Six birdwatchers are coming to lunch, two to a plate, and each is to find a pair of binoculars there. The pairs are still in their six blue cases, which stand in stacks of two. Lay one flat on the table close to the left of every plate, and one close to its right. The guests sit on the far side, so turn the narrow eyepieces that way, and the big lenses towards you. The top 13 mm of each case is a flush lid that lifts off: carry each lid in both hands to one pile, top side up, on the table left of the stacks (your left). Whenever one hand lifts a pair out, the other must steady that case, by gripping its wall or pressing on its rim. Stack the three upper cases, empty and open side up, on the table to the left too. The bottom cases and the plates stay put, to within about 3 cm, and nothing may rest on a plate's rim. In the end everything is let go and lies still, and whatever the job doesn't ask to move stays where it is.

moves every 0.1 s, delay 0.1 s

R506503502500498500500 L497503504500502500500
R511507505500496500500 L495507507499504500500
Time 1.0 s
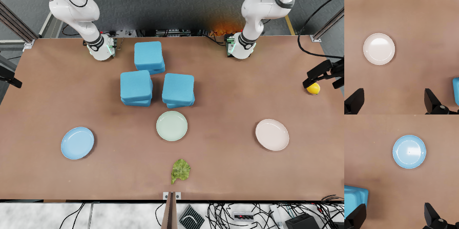C571 R353617317504600498401504490089e360567435 L616612314502600495400502504090e623567433

R522514510499493500500 L489514514499509500500
R531519515498490500500 L484518521498513500500
R537521519497487500460 L480520529497515501460
R539521525496486500460 L478520534497516501460
R539519528496486500460 L477521536497517502460
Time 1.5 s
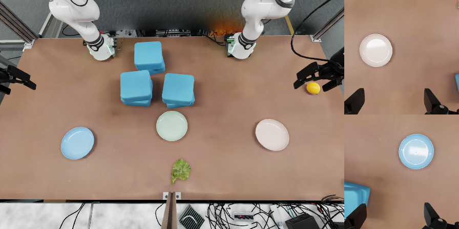C571 R362623318504600499402504482080e361566437 L613619316502600495401502514081e622566437

R537519530496486500460 L476521537497517502460
R536519530496486500467 L476522535497517502466
R536520529495486500476 L476523534497517503476
R536521528495487499487 L475523533496517503491
R536521527496487499500 L475523532496516503500
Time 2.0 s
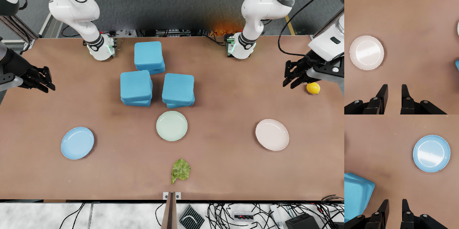C571 R377632325505600498406503466024e363565445 L605627325500600493406502534024e622564448

R536520527496487499500 L475522532496516503500
R537520526496486498500 L474522531497516503500
R538519526496486498500 L474521530497517503500
R538519526496486498500 L474521529497517503500
R538518526496487497500 L473521528497517503500
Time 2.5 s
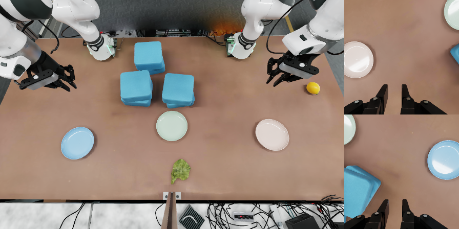C571 R391641332505600497413502451024e364564451 L597637334497600491414502551024e622563457

R538518526496487497500 L473521528497517504500
R537518526496487497500 L472521527497517504500
R536518526496487497500 L472521527497516504500
R536518526496487497500 L472521526497516504500
R536518525496487497500 L472520526497516504500
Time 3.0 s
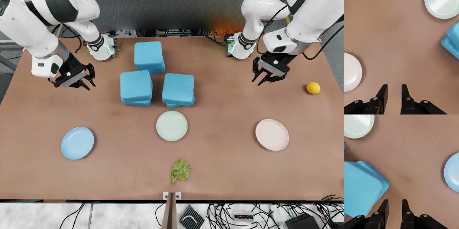C571 R405650338507600496422503438024e365564454 L589647341493599491426501567024e623563462

R536517525496487497500 L472520525497517504500
R536517525496487497500 L471520524497517504500
R536517525496486497500 L471520523497516504500
R536517524496486497500 L470519522497516504500
R536517524496487497500 L470519522497516504500
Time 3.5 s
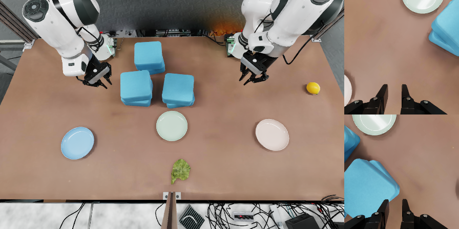C571 R419658345509599495433502426024e366564455 L579656347489599491440500580024e623563465

R536517523497487497500 L470519521497517504500
R537518522497487496500 L470519521497517504500
R537519520497487496500 L470520520498516504500
R538520519498487496500 L469520518498516504500
R539522518498487497500 L468521516499516504500
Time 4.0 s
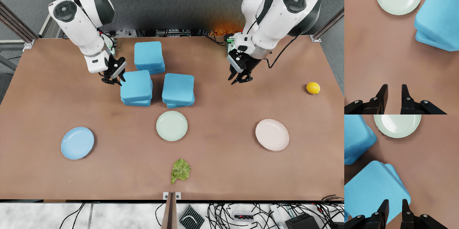C571 R433666353512599494446501416024e367564455 L570665353485599492457501590024e624563465

R540523517499487497500 L467522514499516504500
R541524516499487497500 L466524512499517504500
R541525516499486496500 L465525511500517504500
R541524516499486496500 L464526511500516504500
R541524516499487496500 L464525510500516504500
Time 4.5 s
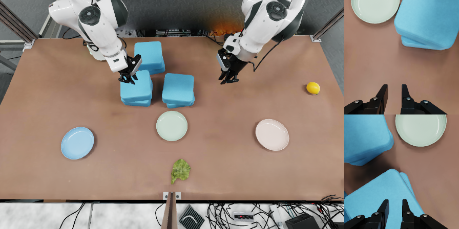C571 R447674360514599494461500408024e370564452 L560673358481598494476501597024e623563461

R541524516499487497500 L463525509500516504500
R542523516499487497500 L464525509500516504500
R540522515499487497500 L465523508500515504500
R531516510499490497500 L472517505500512504500
R527512506499492497500 L475513504500510504500
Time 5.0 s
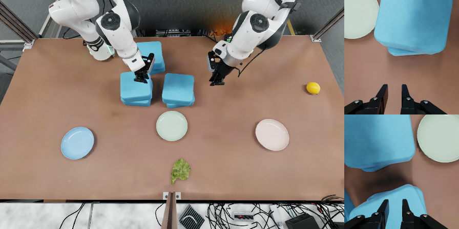C571 R460683367517598496475500403024e375566446 L549683362478598498494501600024e619563454

R524509504499493498500 L477510502500509503500
R523507503499493498500 L477508502500508503500
R522506503499493498500 L477506501501508503500
R520506501499494498500 L479505501501507503500
R515504499499495498500 L483503500500505503500
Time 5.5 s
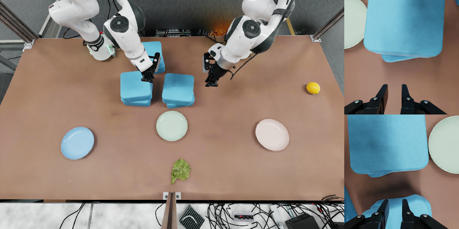C571 R467687370519598497482500402024e377567443 L545687363477597501504500600024e617564450

R513503498499496499500 L484503500500504503500
R513502498499496499500 L484502500500504503500
R514502499499496499500 L483503501500504503500
R515503499499495499500 L483503501500504503500
R514503499499496499500 L483503501500504503500
